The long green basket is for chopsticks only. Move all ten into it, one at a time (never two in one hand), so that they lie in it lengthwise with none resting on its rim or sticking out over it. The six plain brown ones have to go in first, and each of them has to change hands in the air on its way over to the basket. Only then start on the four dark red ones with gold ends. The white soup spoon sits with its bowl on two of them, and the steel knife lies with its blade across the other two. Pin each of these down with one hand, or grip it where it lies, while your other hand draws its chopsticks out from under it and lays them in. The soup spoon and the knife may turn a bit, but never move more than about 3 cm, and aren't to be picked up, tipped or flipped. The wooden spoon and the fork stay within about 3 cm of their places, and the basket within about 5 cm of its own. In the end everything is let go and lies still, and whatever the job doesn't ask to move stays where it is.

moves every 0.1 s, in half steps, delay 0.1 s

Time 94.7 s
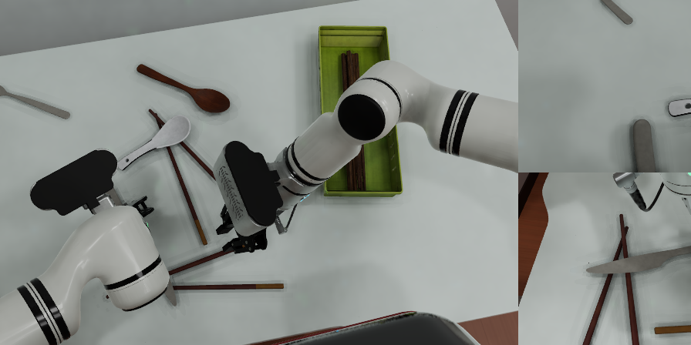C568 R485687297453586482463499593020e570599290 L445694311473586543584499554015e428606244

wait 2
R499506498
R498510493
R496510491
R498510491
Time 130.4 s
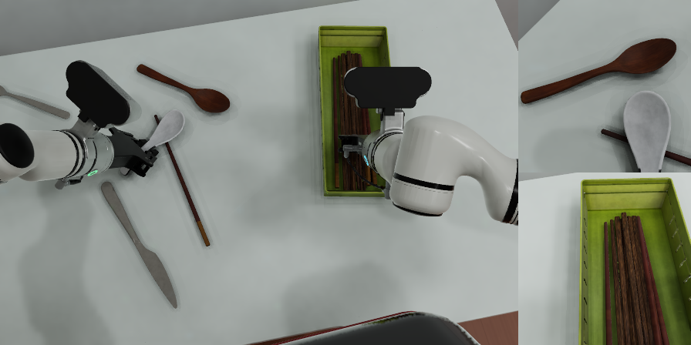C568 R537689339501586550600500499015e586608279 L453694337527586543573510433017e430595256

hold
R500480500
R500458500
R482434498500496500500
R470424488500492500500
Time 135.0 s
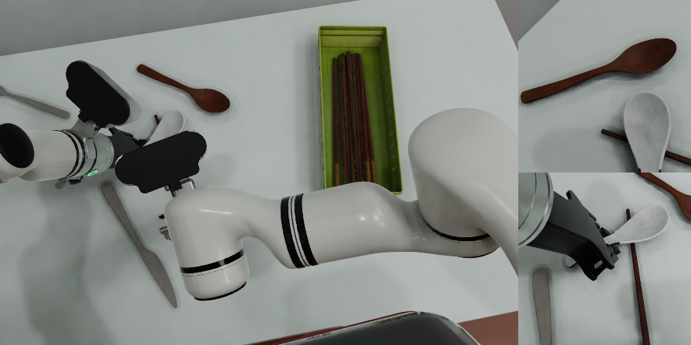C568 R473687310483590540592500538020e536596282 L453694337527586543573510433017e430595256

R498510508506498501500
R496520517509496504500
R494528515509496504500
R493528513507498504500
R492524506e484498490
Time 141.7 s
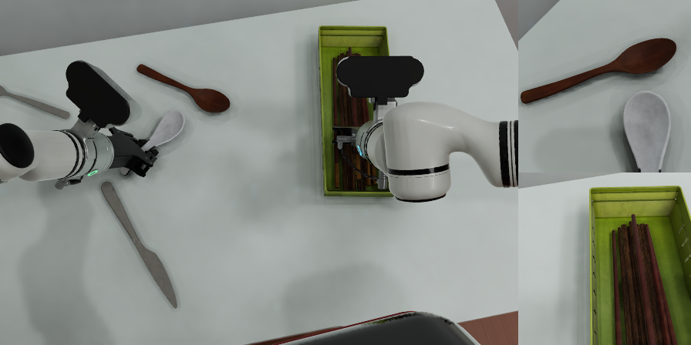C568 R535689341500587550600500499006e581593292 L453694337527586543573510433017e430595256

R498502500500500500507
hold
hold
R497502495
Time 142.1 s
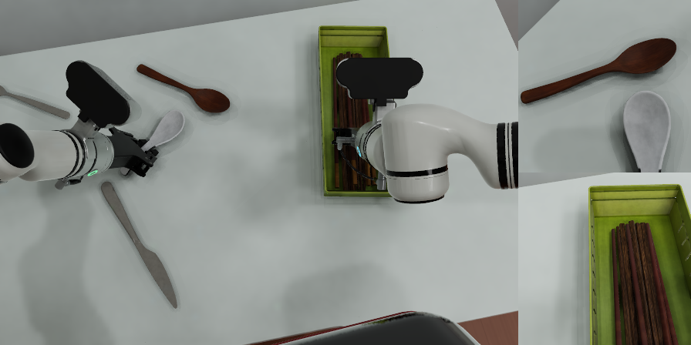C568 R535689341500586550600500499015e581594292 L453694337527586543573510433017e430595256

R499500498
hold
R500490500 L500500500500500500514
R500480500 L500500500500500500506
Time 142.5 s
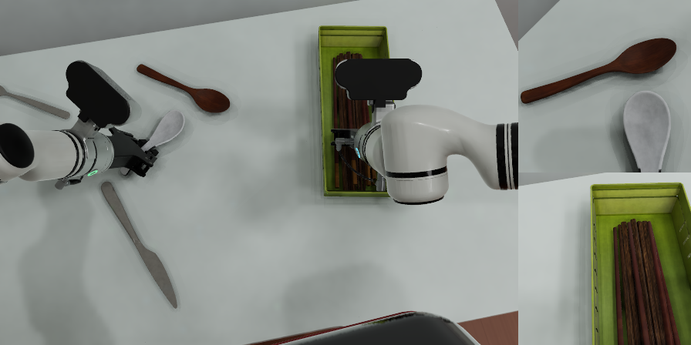C568 R535689341500587550600500499015e581594292 L453694337527586543573510433017e430595256

R501462502 L500496500500500500514
R505452505 L500496498500500500509
R508444500 L492480490500500500507
R514440493 L483466484
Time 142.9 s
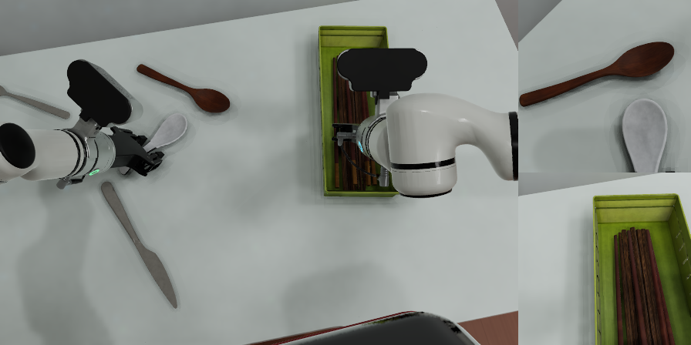C568 R534682340500587549600501500015e583590293 L454693337528586543574509433032e428594255

R521442481e529478501 L476442488
R529448472e534482496 L475428492
R534462469 L480426483
R533470473 L479434468
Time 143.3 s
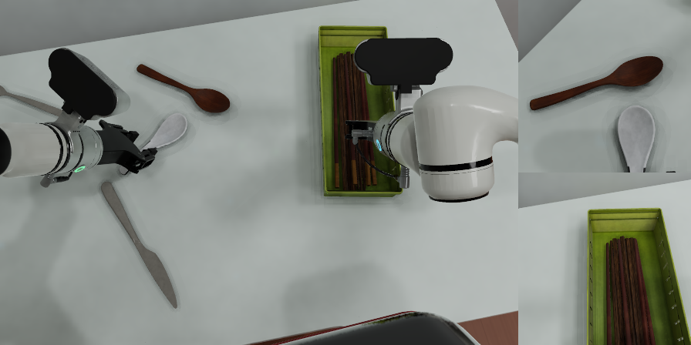C568 R538672335499587550600501500015e588585293 L453682333529586543574509433033e417587252

R526476478 L479446468
R521480482 L477454470
R515484487 L481464469
R513488491 L484470471
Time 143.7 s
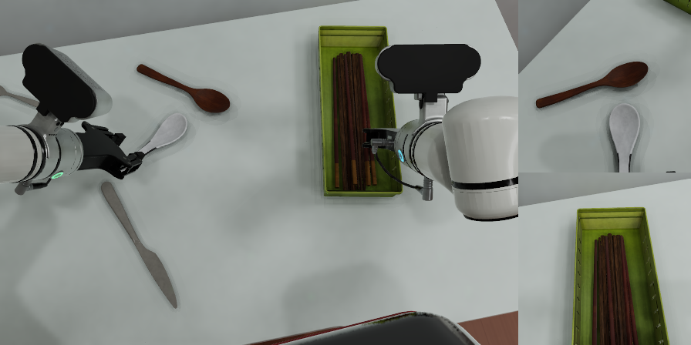C568 R542667330500587550600500500015e592583293 L451672327528586543574509433033e408577247

R510490492 L485476476
R510490494 L488480481
R507494498 L490490489
R507496498 L492492492
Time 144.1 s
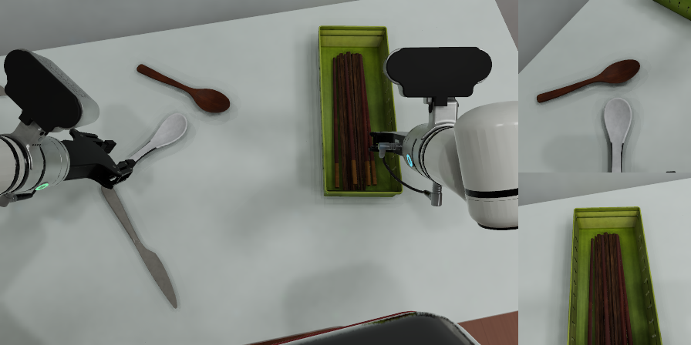C568 R543666328500587550600500500015e594582292 L450667322528586543574510433033e404573244

R507496498 L495492488
R507494498 L495490488
R507494498 L494490490
R507494498 L494488490
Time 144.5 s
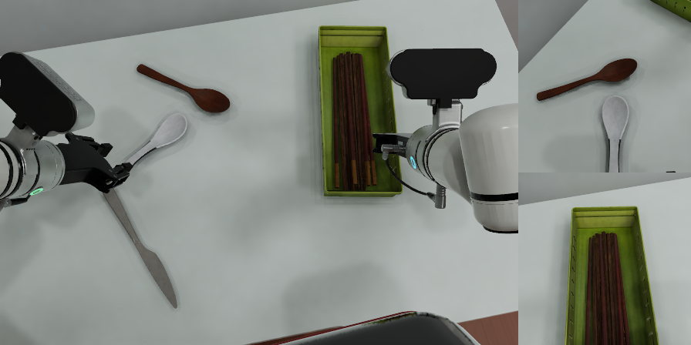C568 R544665327500587550600500500015e594581292 L449666320528586543574510433033e403571242

R507494498 L494488490
R506494499 L495494495
R504498501 L496498499
hold
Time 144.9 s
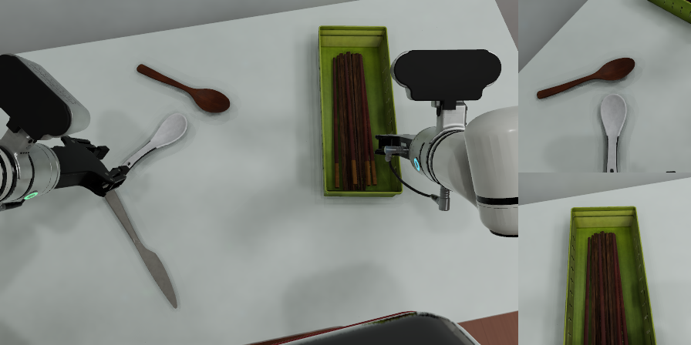C568 R544664326500587550600500500015e595581292 L449664318528586543574510433033e402570241

hold
hold
hold
hold
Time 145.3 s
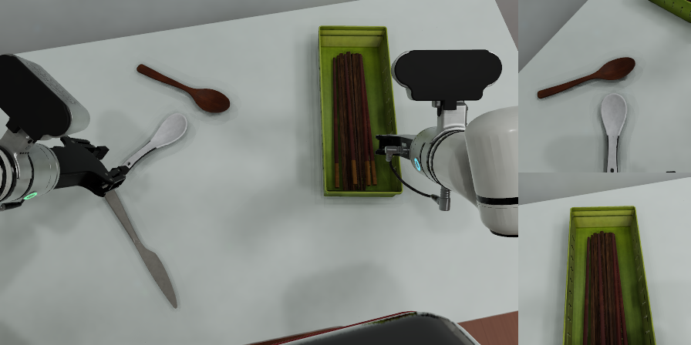C568 R545664326500587550600500500015e595581292 L449664318527586543574510433033e402570241

hold
hold
hold
hold
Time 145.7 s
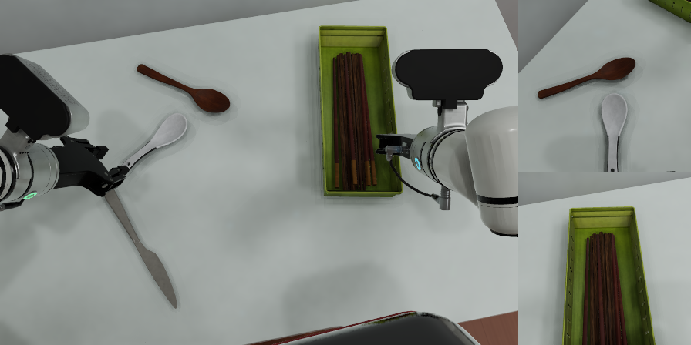C568 R545664326500587550600500500015e595581292 L449664319527586543574510433033e402569241

hold
hold
hold
hold
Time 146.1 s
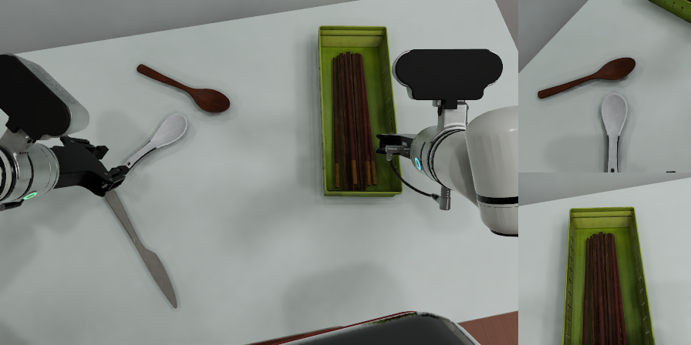C568 R545664327500587550600500499015e595581292 L449664319527586543574510433033e402569241

done
